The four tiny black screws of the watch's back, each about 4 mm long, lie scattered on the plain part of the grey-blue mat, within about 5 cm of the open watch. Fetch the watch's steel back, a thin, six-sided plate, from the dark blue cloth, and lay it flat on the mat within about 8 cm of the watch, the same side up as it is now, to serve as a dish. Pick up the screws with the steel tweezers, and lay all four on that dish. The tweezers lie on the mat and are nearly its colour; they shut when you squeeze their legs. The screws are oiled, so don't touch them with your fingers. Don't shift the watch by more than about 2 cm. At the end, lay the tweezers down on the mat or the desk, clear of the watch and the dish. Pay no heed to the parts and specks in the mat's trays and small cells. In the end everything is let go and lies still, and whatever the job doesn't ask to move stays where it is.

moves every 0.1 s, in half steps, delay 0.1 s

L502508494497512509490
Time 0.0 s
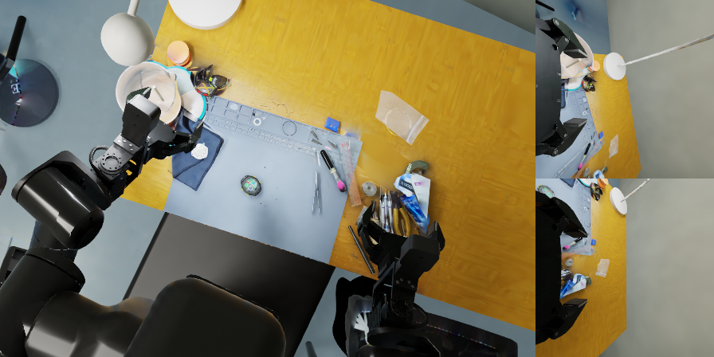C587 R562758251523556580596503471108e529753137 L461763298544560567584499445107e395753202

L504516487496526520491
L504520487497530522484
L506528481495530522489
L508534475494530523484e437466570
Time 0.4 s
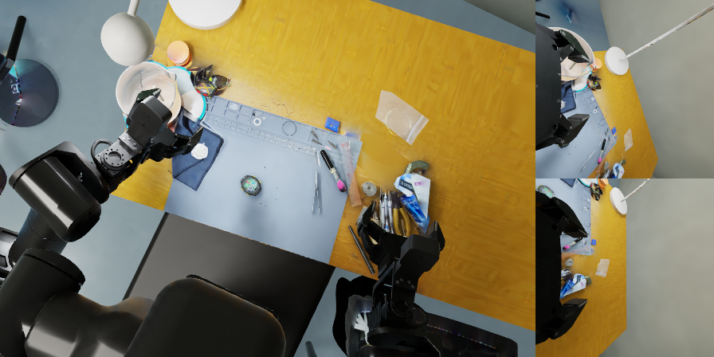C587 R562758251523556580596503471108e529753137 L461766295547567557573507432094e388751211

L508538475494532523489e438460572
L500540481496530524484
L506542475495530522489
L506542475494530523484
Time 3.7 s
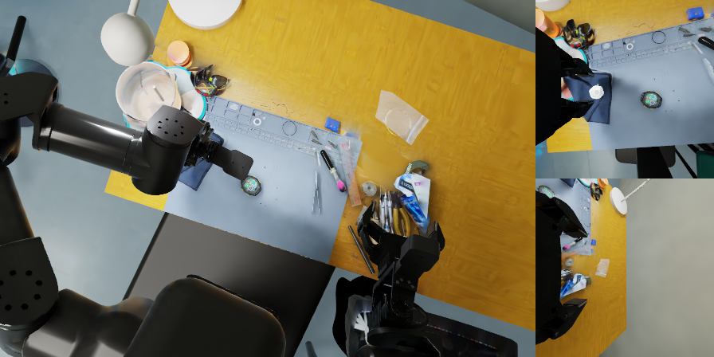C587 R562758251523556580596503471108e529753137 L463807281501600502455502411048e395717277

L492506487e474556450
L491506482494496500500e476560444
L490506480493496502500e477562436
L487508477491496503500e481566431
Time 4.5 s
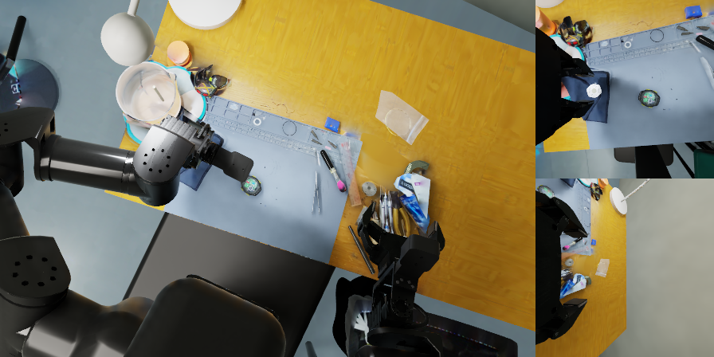C587 R562758251523556580596503471108e529753137 L464808279501600501456501410048e390730265

L489498496e488538454
L486500491
L484502492
L488500498
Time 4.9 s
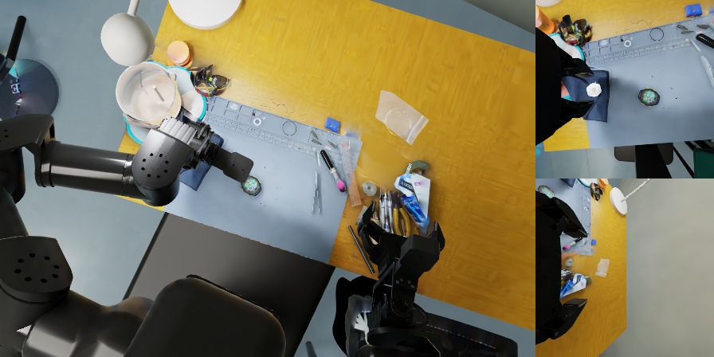C587 R562758251523556580596503471108e529753137 L464808279501600500456500410048e390732263

L495498503
L497498503
L497498503
hold
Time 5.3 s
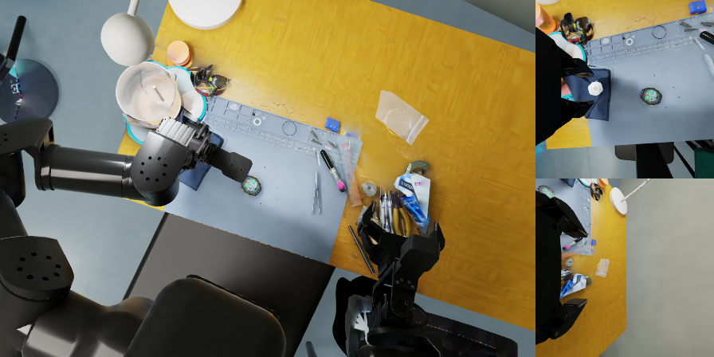C587 R562758251523556580596503471108e529753137 L463808279500600500456500410048e389734261

hold
hold
hold
L502512501503508505500
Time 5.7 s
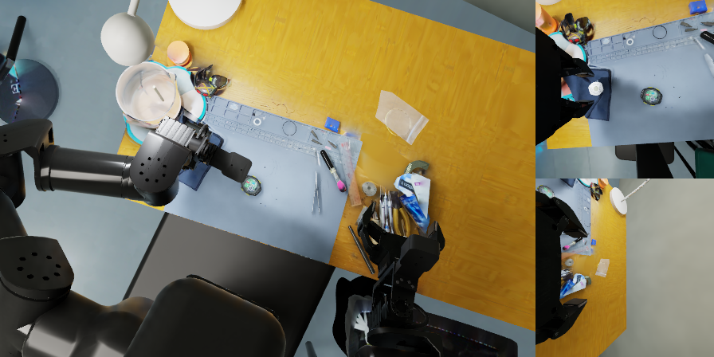C587 R562758251523556580596503471108e529753137 L462808279500600500456500410048e389734261

L503524499504516508500
L503524497504516508500
L501518503504514508500
L501514503502512507500
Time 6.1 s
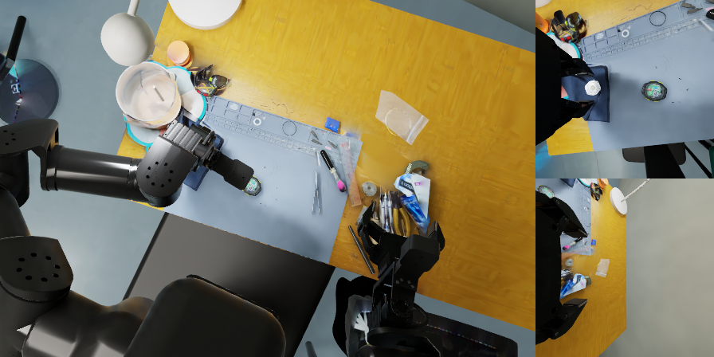C587 R562758251523556580596503471108e529753137 L462812278495600502448499415048e391734262

L501512503503508505500
L501512503503508503500
L502510501501508503500
L501508504
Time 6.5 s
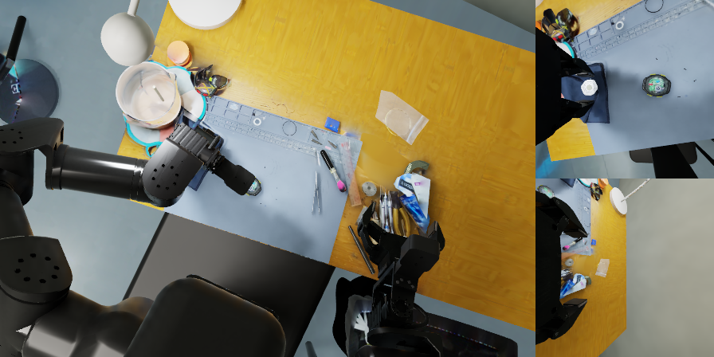C587 R562758251523556580596503471108e529753137 L462815278492600504442498418048e393735262

L501508504
L501504503502500501480
L502502501500500500480
L502502501500500500486
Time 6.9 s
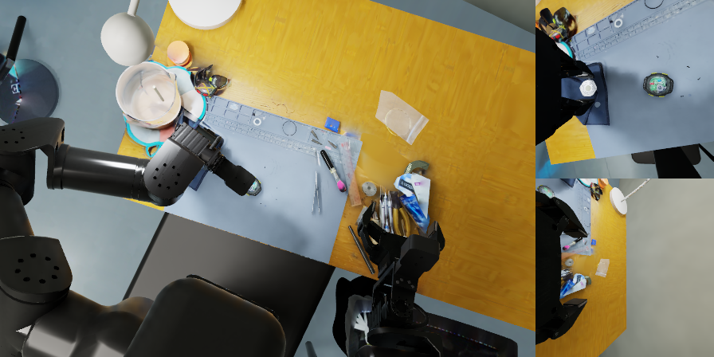C587 R562758251523556580596503471108e529753137 L462816278491600504441498419038e393735262

L499502502502500501494
L499502502502500501494
L499502502500500500494
L499502502500500500504
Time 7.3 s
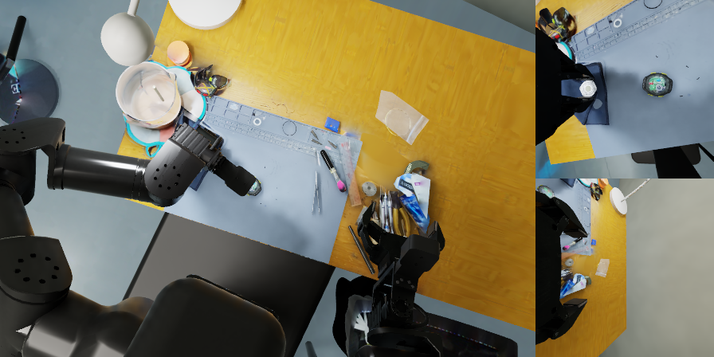C587 R562758251523556580596503471108e529753137 L463816278491600504441498419033e394735262

hold
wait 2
L499492502501504498500
L499484502499508497500
L516466484497516497500
